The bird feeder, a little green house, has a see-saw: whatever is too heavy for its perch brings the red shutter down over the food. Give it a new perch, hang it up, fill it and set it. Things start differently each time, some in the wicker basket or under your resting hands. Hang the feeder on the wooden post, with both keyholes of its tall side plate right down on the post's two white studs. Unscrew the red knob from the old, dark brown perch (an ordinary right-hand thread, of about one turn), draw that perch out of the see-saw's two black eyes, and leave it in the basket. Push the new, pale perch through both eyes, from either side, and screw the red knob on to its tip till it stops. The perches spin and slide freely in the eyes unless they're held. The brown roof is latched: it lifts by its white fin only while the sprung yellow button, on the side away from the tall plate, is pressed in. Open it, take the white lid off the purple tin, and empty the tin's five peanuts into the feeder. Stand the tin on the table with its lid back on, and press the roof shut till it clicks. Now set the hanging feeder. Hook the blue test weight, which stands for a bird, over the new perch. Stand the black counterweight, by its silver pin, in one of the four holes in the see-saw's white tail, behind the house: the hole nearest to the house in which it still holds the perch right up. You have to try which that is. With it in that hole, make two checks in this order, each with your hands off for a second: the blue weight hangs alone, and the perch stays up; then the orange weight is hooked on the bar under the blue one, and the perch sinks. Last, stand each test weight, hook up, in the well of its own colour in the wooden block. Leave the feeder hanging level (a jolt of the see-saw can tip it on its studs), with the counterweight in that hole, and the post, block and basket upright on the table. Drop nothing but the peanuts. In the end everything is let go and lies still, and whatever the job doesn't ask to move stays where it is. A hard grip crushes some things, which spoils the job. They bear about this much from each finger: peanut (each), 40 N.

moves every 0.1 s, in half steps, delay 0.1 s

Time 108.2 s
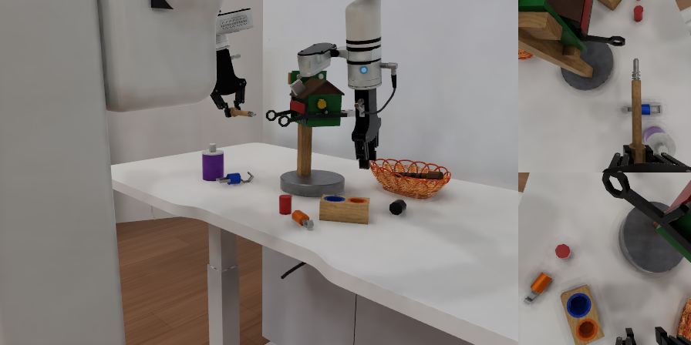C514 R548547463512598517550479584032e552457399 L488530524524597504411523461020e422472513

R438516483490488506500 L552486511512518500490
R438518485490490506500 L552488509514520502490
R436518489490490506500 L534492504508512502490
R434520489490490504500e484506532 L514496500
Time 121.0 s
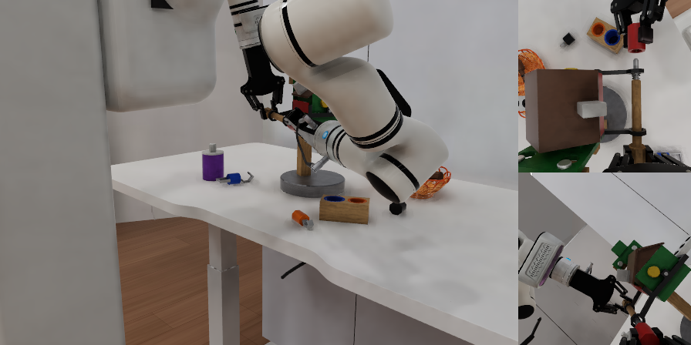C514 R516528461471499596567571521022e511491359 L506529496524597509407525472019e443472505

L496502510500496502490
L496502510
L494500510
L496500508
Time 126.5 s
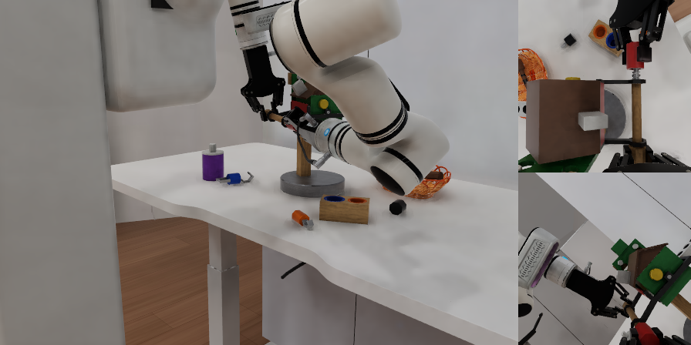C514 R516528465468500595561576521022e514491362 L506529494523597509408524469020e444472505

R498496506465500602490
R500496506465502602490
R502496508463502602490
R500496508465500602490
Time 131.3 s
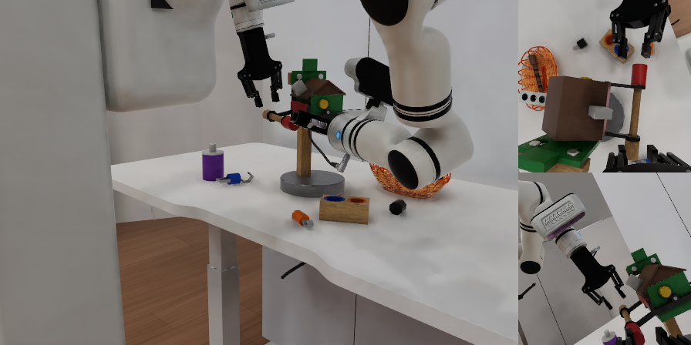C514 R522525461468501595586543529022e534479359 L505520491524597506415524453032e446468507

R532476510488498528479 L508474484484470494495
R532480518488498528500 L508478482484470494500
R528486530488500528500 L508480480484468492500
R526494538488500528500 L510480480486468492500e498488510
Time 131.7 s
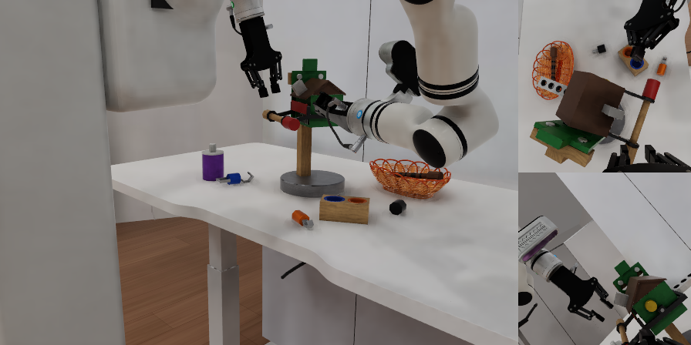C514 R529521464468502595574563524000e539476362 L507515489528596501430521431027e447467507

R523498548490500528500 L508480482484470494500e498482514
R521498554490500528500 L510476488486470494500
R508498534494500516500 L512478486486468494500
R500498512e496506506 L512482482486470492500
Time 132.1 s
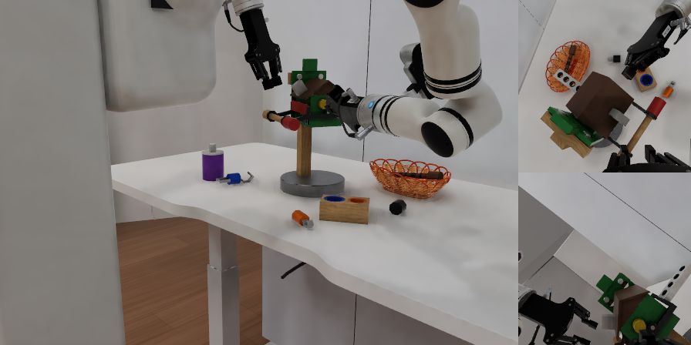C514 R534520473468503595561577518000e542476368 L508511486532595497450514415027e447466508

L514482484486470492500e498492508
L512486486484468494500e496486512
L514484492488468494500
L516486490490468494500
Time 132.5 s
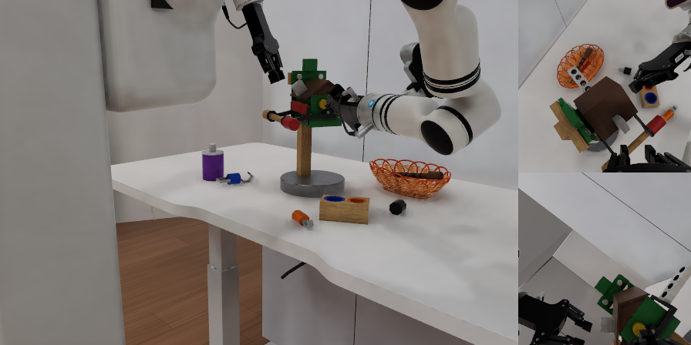C514 R533520473468503595562577518000e542476368 L510509483536593496473506404027e447466508

L516490490492468496500
L516492492494468496500e514486500
L518494494496466496500e516480502
L518494500500466496500
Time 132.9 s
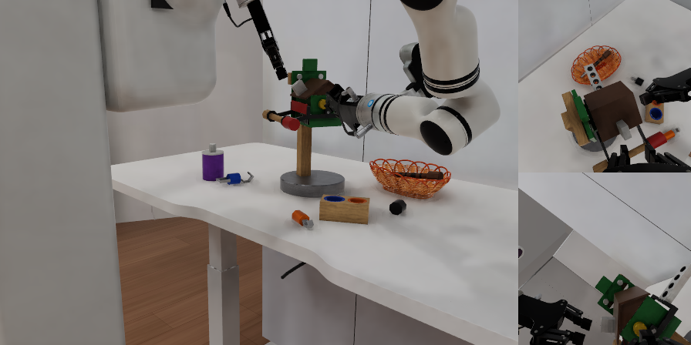C514 R533520473468503595561577518000e542476368 L513508482539592500498501400027e450465506

L518496502500470498500
L516498498500476500500
L512500498500478500500e520476498
L512500496502478500500e518472502
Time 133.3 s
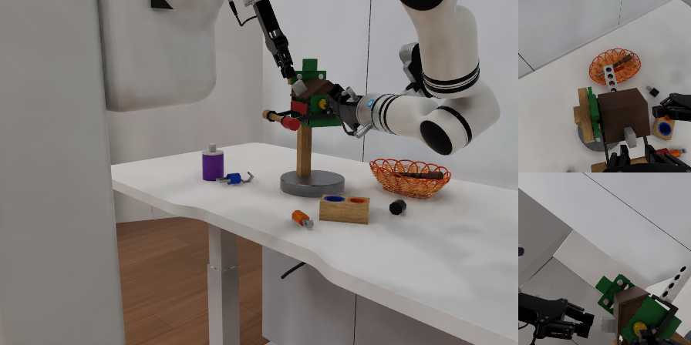C514 R533520473468503595561577519000e542476368 L515508482538592508519501402027e454463504

L514496504502478500500
L516496502502478498500
L508498498500486498500
L504498496e504486504
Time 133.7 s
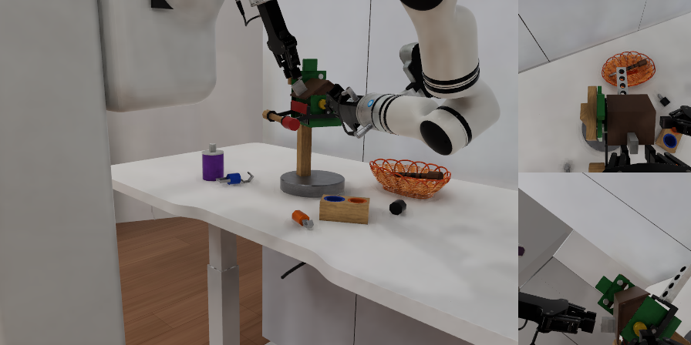C514 R533520473468503595561577518000e542476368 L517507483537592514533502406027e457460504

Le500484508
L504496500
hold
hold
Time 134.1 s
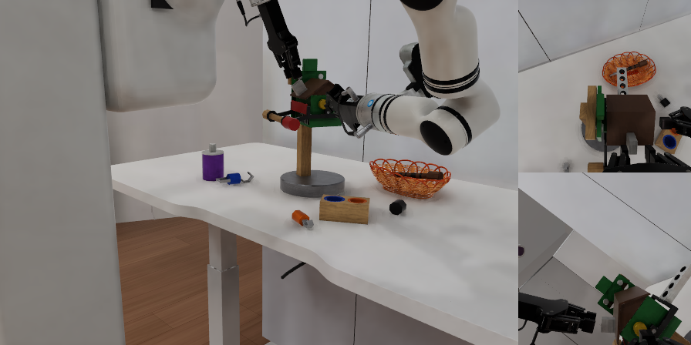C514 R533520473468503595561577518000e541476368 L517507483537592514533502406027e457459504

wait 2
R496500516500500500508 L504510502
R492500526 L506516504
R490498528 L504518504498502502500
R496498516 L506518504
R500498506 L504518504e494496508
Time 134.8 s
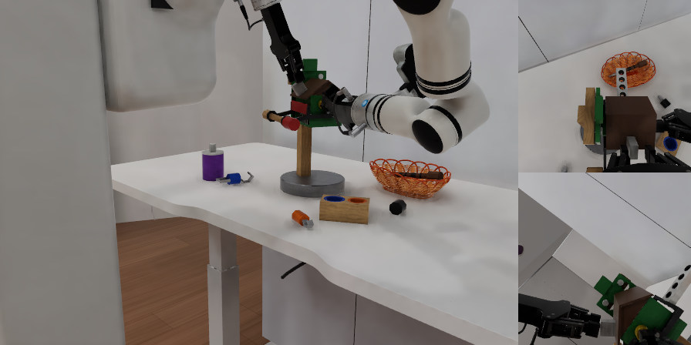C514 R532521477468503595561577518000e541477370 L519510483537592514532501405027e457459504

L504516502e496494508
L504512504
L504510504
L502512504
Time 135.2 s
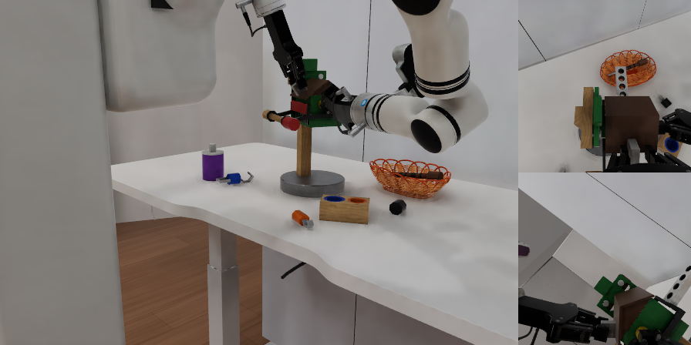C514 R532521477468503595561577518000e541477370 L520513484537592513532501405027e456459505

L502512504
L502512502
L500508502500498500495
L498504500500500500495
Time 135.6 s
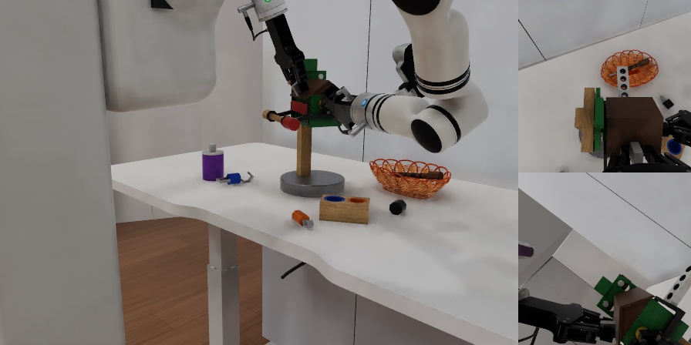C514 R532521477468503595561577518000e541477370 L521514484537592514532501405026e455460505

L498502500500500500495
L498502500500500500495
L498502500500500500495
L498502500500500502495
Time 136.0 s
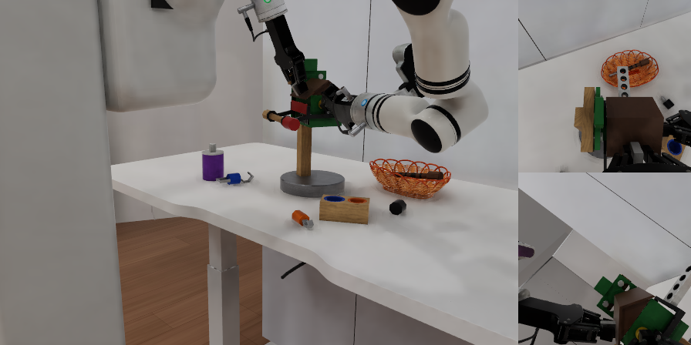C514 R532521477468503595561577518000e541477370 L521514484537592514532501405019e455460505

L498500500500500502495
L500500500500500500495
L500500500500500500495
L500500500500500500495
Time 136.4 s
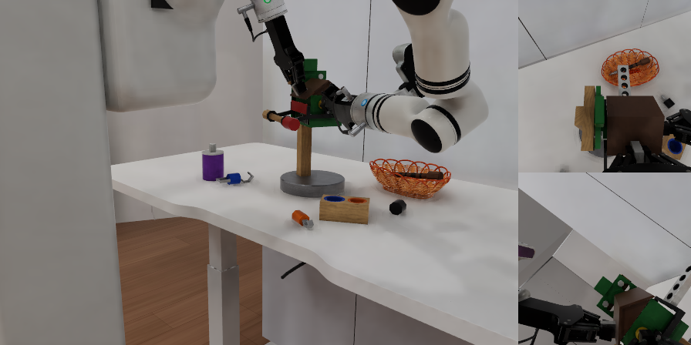C514 R532521477468503595561577518000e541477370 L520514484537592514533501405014e455460505

L500500500500500500495
L500500498500500500495
L500500498500500500495
L500500500500500500495
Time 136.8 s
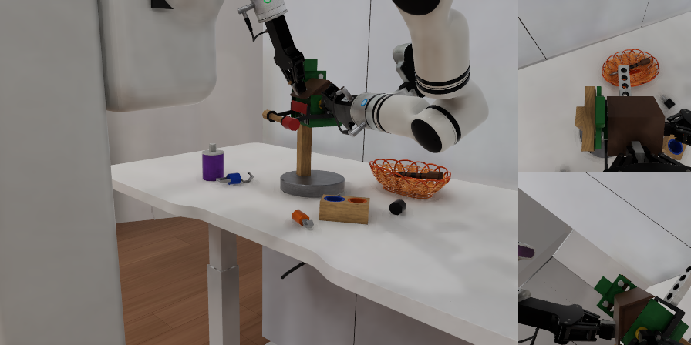C514 R532521477468503595561577518000e541477370 L520514484537592514533501406012e455460505

L500500500500500500508
hold
hold
hold
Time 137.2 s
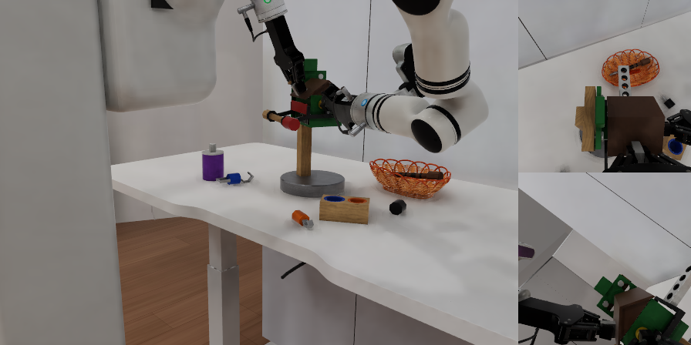C514 R532521477468503595561577518000e541477370 L520514484537592514533501406012e455460505

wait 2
R498500506
R496500510
R494500512
R494498512
R496498508
R496498504
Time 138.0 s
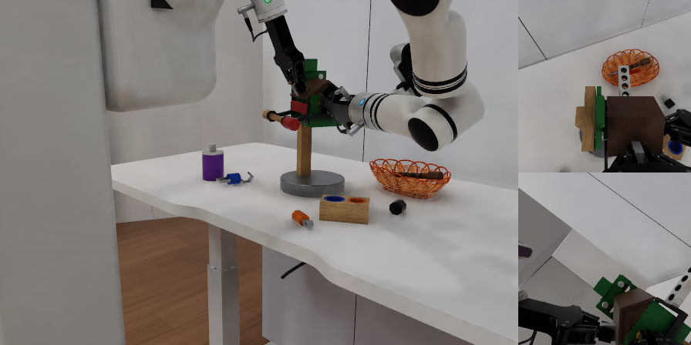C514 R531521479468503595562577518000e541477371 L520514484537592514533501406012e455460505

R496498502
hold
hold
hold
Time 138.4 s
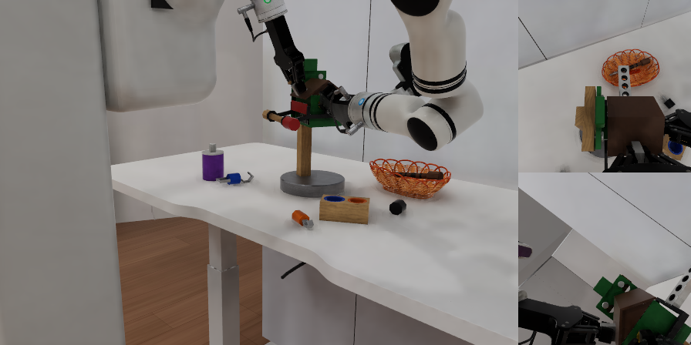C514 R531521479468503595562577518000e541477371 L520514484537592514533501406012e456459505

L502492500
L504484500
L508472502500500502500
L512466502
L520460504500502502500
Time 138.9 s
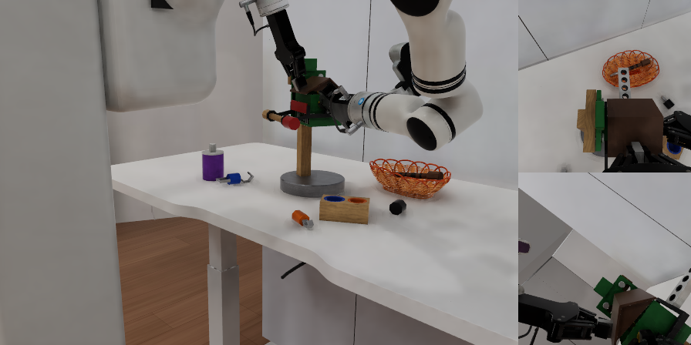C514 R531520479468503595561577518000e541477371 L521510485535593514533502406012e458456505

L524460506
L530460508498500500500
L532462510
R510500472 L536466510500500500500
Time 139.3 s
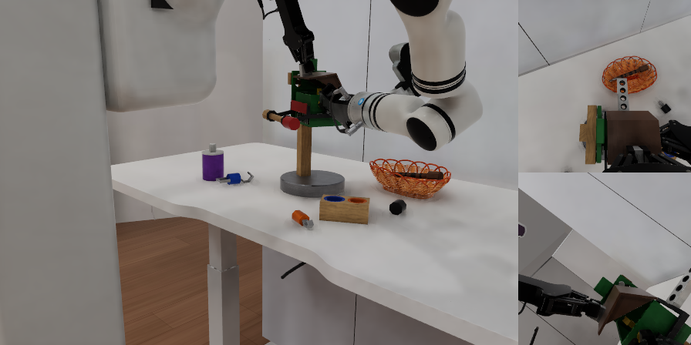C514 R531520479468503595561577518000e541477370 L526504486533594513533501406012e462450503

R519502444 L538470512
R521506448 L530478508
R510506476 L534480512500500500500
R502504492 L542482513
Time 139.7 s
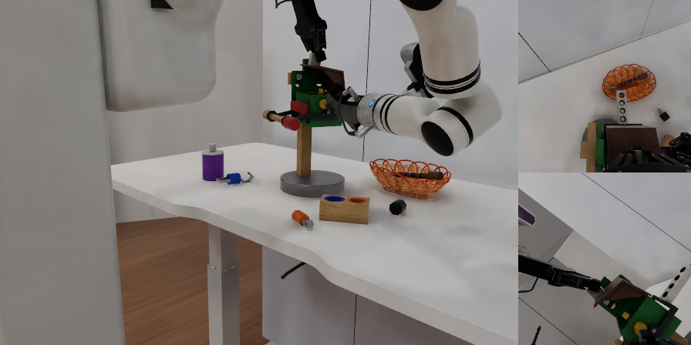C514 R533520472468502595561577519000e541476368 L531500488531594512532502405012e465444501

R502506496 L550482515500500500500
R504506496 L548488515
R504504496 L542494513500500500500
R502504496 L536500512
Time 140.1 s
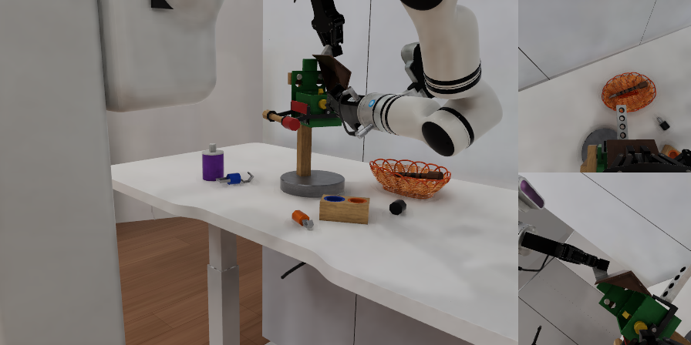C514 R533520472468502595561577519000e541476367 L540498491531594512532501405012e469439497

R502504498 L522500508
L518502506500500502500
L518504506
L516504506
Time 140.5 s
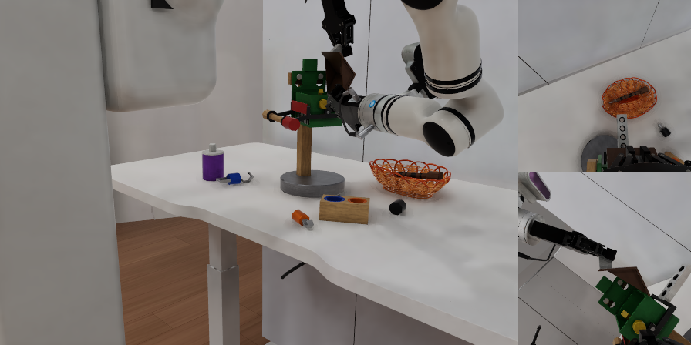C514 R533520471468503595561577519000e541476367 L544498492530595511533501405012e471437494

L512504504
L510504504
L510504504
L510504504
